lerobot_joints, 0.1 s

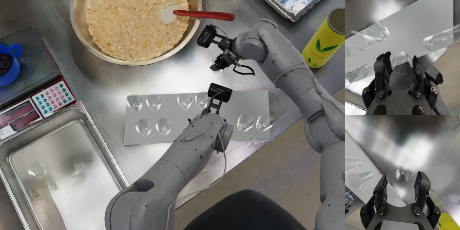R joints -22 -46 39 -55 -27 -25 66, 596 -367 89, 37 23 -90, 49 -87 -2, 76. L joints 159 117 -139 -58 -50 16 -30, 412 -237 92, 27 -34 -90, -77 -64 1, 53. Camera 194 53 1194, 27 -16 -95, -51 -86 0
{"right_j1.pos": -21.6, "right_j2.pos": -46.3, "right_j3.pos": 39.5, "right_j4.pos": -55.3, "right_j5.pos": -27.0, "right_j6.pos": -24.8, "right_j7.pos": 66.0, "right_grip.pos": 63, "left_j1.pos": 158.8, "left_j2.pos": 117.2, "left_j3.pos": -138.6, "left_j4.pos": -58.5, "left_j5.pos": -50.0, "left_j6.pos": 15.7, "left_j7.pos": -29.8, "left_grip.pos": 44}

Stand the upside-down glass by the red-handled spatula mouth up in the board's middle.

{"right_j1.pos": -21.3, "right_j2.pos": -46.9, "right_j3.pos": 38.7, "right_j4.pos": -54.2, "right_j5.pos": -28.3, "right_j6.pos": -24.8, "right_j7.pos": 65.3, "right_grip.pos": 63, "left_j1.pos": 162.0, "left_j2.pos": 117.5, "left_j3.pos": -141.2, "left_j4.pos": -56.0, "left_j5.pos": -45.1, "left_j6.pos": 17.1, "left_j7.pos": -32.5, "left_grip.pos": 10}
